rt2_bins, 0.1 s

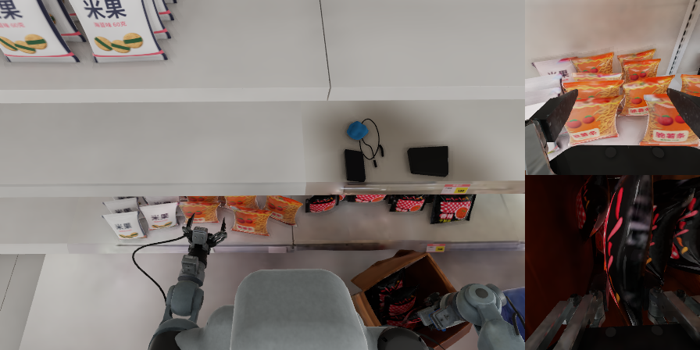R 117 -493 131, 4 0 -100, 91 42 4, 30. L 416 222 232, 95 -13 -30, -14 -99 -3, 101. Camera 22 37 1323, 45 0 -89, -1 -100 -1

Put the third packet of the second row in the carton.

0 127 127 110 124 136 128 191 128 128 128 128 128 128 0
